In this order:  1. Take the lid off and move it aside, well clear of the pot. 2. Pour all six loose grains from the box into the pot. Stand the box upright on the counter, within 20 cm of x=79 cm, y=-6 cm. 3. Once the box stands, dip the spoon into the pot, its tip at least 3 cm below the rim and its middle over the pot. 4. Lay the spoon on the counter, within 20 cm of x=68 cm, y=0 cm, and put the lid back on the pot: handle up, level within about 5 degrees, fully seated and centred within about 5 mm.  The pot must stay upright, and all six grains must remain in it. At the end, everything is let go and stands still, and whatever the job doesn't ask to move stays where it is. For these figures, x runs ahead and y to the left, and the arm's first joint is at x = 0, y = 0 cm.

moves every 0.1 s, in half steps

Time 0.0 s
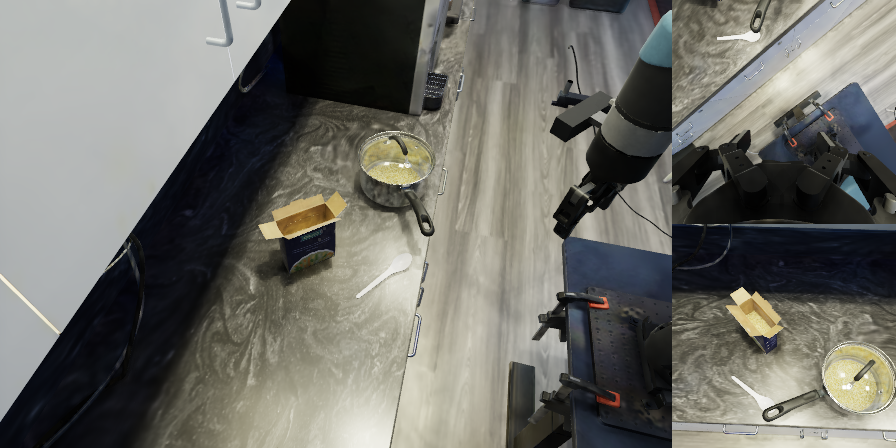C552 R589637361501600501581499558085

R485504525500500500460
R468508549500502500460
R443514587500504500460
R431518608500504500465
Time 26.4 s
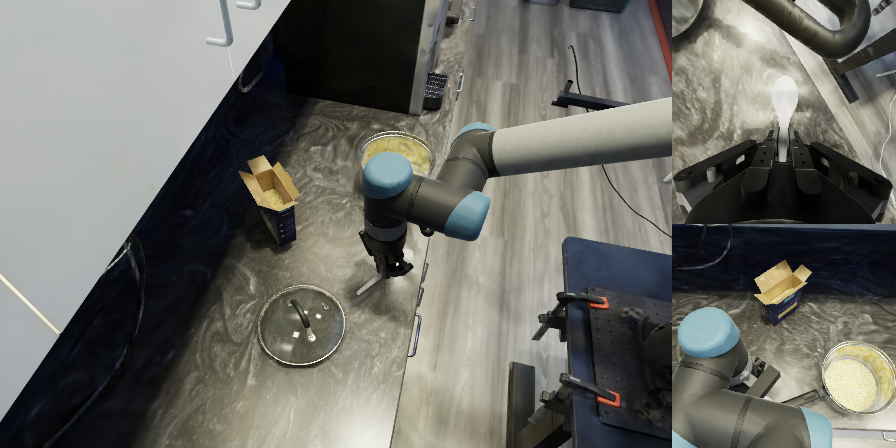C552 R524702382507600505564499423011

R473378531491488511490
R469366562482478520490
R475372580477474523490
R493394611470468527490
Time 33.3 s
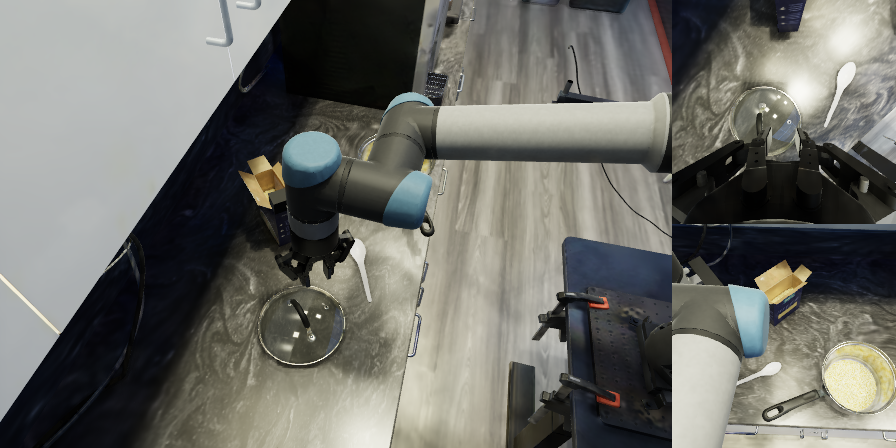C552 R490681362499600502590500543032

R445546443494480499500
R461544461497486499500
R483526482499494498500
R493510493
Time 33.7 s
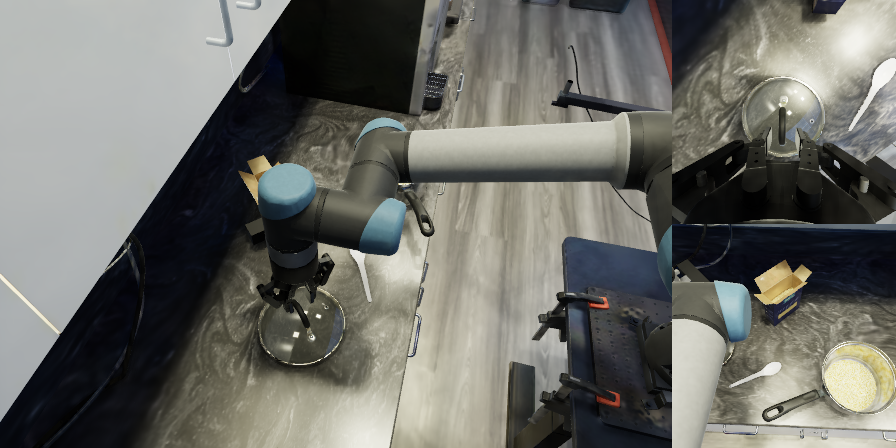C552 R483688356500600500587500550032

hold
hold
hold
R497516499
R496534498
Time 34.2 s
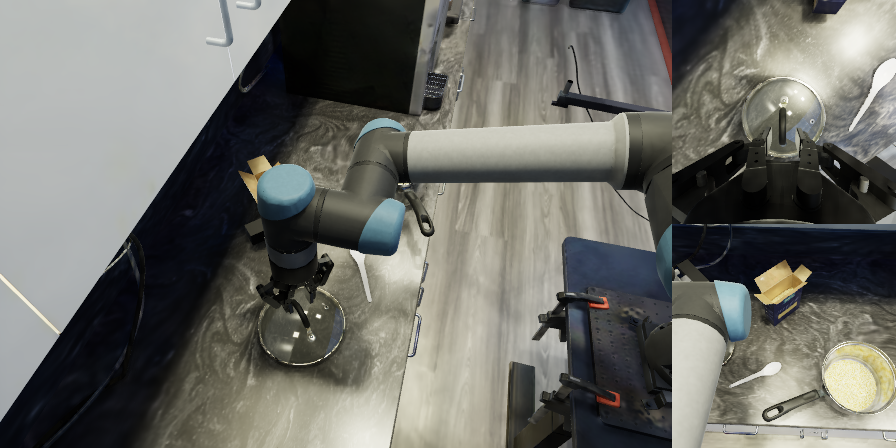C552 R483689356500600500587500550032

R498544497
R501542497
R502526499
R502512499
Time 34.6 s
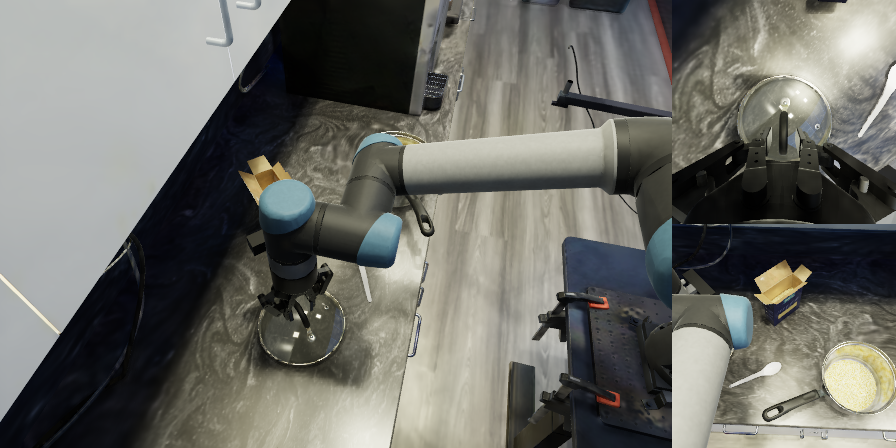C552 R483695355500600500587500550032

R502502499500500500468
R502502499500500500468
R500502500500500500468
R500500500500500500482
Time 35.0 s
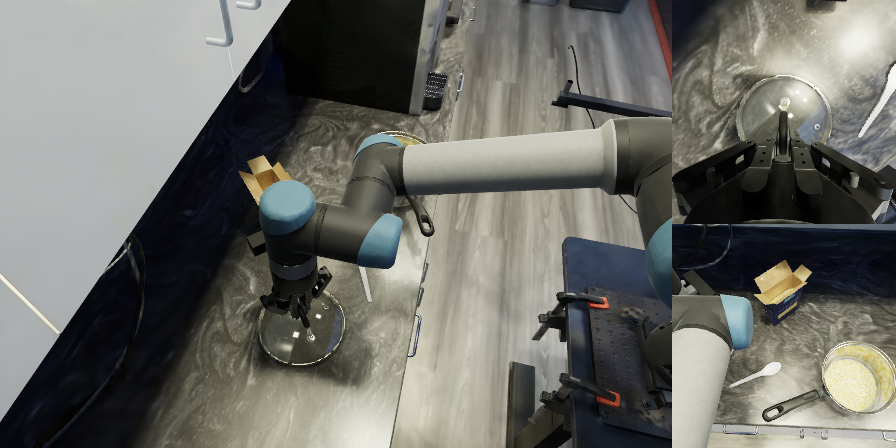C552 R483696355500600500587500550012

R500500500500500500488
R500500500500500500488
R501472502500500500488
R504446502
R516408520
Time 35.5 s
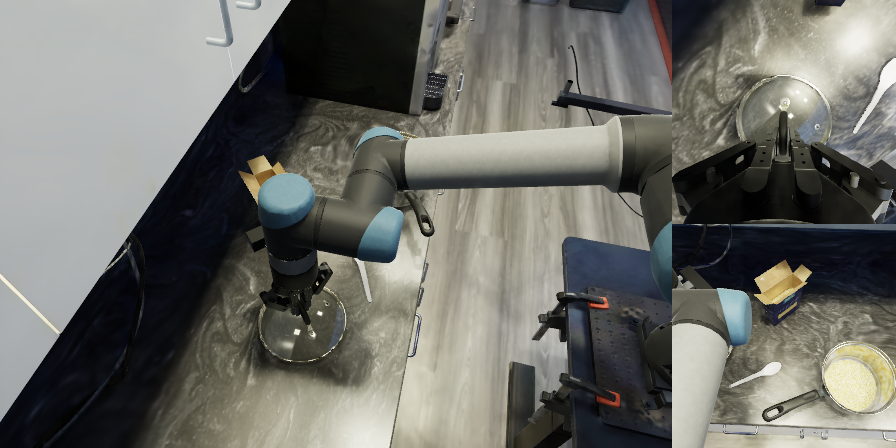C552 R484691355501600500587499550012

R529388539
R547380569
R557386587
R566408608
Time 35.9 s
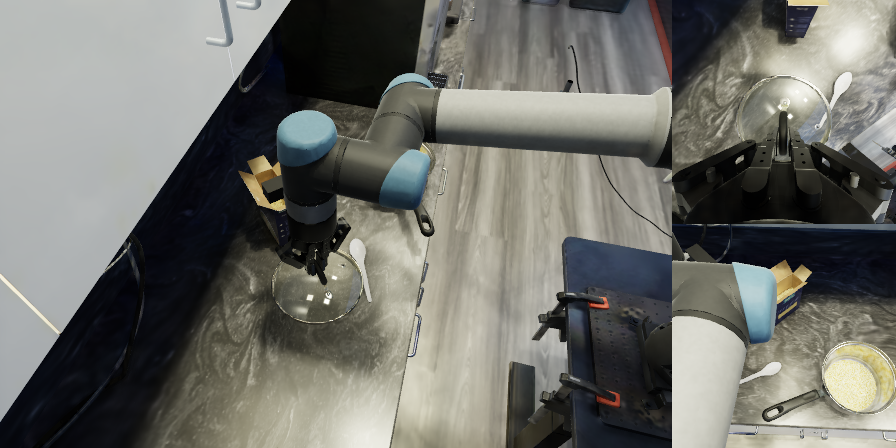C552 R492672367501600500586499550012

R569424615
R573448625
R575458628
R574474631
